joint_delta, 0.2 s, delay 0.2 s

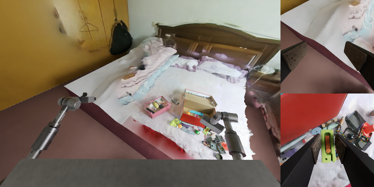R joints 102 -104 -53 -78 -9 73 31, 491 -604 107, 16 -30 -94, -78 -62 7, 28. L joints 74 109 -96 -96 6 60 -15, 663 443 306, 72 0 -69, 1 -100 2, 78. Torso joints 194. Base. Camera 81 2 918, 73 0 -68, 0 -100 1

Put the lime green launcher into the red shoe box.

R524553470443508593395494 B500500500
